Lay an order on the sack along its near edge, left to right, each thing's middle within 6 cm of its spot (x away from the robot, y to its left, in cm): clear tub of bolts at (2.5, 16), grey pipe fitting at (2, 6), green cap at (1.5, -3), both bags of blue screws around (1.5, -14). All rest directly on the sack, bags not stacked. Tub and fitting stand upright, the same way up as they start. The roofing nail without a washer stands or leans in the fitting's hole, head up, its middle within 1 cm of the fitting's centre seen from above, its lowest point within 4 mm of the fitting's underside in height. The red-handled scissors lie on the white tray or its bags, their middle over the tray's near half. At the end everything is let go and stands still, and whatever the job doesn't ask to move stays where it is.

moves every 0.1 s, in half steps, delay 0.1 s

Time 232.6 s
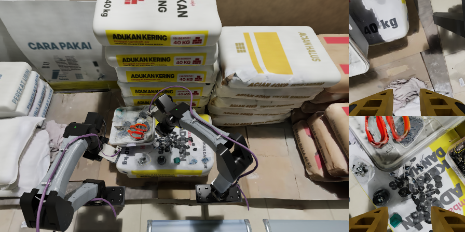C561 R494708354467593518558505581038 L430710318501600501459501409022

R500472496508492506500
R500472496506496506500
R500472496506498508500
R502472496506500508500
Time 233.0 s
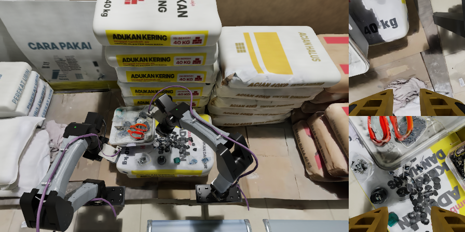C561 R494708354467593517554504584038 L430710318501600501459501409022

R502472496506500506500
R500470498508500506500
R500468498508500508500
R500468498508500508500
R500468498508500508500
R500468498508500508500
R500466498508500508500
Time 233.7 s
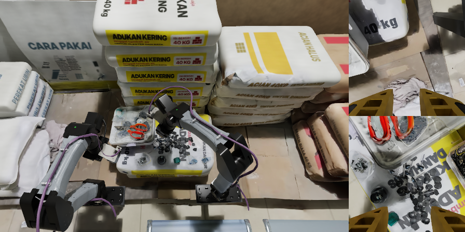C561 R494709354467593517554504584038 L430710318501600501459501409022

R498468500508500508500
R498474500506500506500
R498476500506500506500
R498476500506500506500
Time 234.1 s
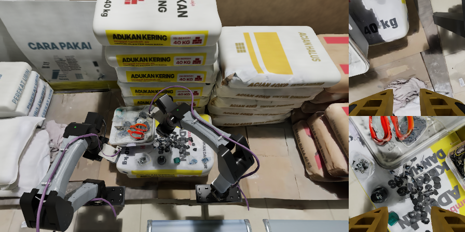C561 R494707354467593518554504584038 L430710318501600501459501409022

R498476500506500506500
R498476500506500506500
R498476500506500506500
R498478500506500506500
R498486500
R498494502
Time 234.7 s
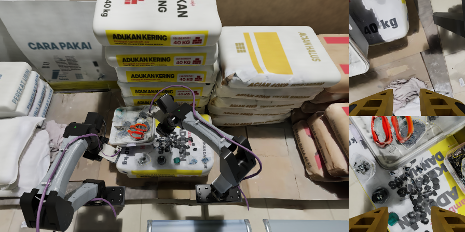C561 R494705354465591519554503584038 L430710318501600501459501409022

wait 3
R472520509494494492500
R445540513491488484500
R405556525485480473500
R383566526484472465500
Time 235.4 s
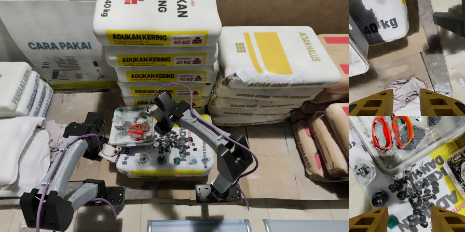C561 R490706356465592517552504585038 L430710318501600501459501409022

R384554528484476463500
R399538527484482465500
R431552517488488467500
R458580504488490467500
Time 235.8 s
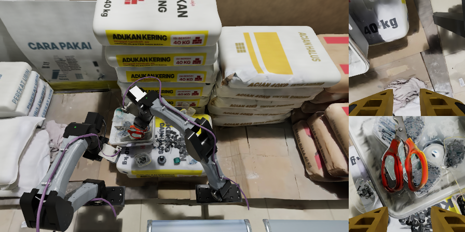C561 R465711365471595509542504591038 L430710318501600501459501409022

R493602484486492467500
R503602484489494471500
R511574485493496478500
R509548488497498484500
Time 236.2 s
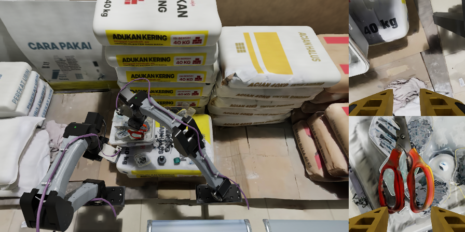C561 R460720366478597504539505592038 L430710318501600501459501409022

R509542488497498484500
R509542488497498484500
R509542488497498484500
R507542488497498486500
R507540488497498486500
R507542488497498486500
R509542486497498484500
R509542486497498484500
R509542486497498484500
R509542486497498484500
R509542486497498484500
R507538488497498486500
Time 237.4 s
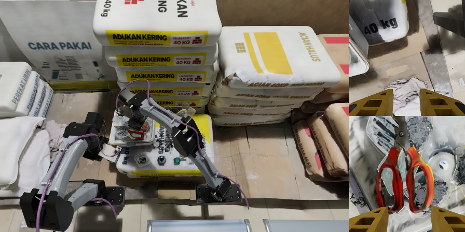C561 R460721366480598504539504592038 L430710318501600501459501409022

R506528492497498490500
R508514496496500494500
R508502498
R508498498
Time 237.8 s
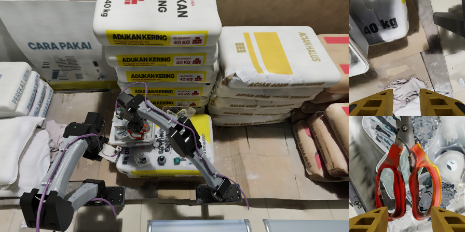C561 R460726365484599503538503592038 L430710318501600501459501409022

R508500498
R508500498
R508498498
R508498498
R508498498
R508500498
R508500498
R506498500
R506498500
R494518504508500498506
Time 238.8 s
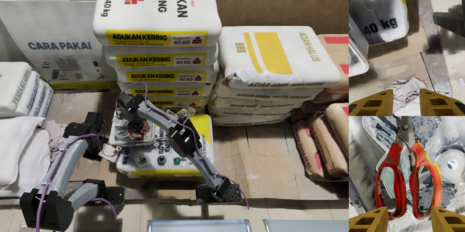C561 R460726364484599503538503592038 L430710318501600501459501409022

R480536509516500499506
R480548507518500499500
R473542511520500501500
R477532513516502503500
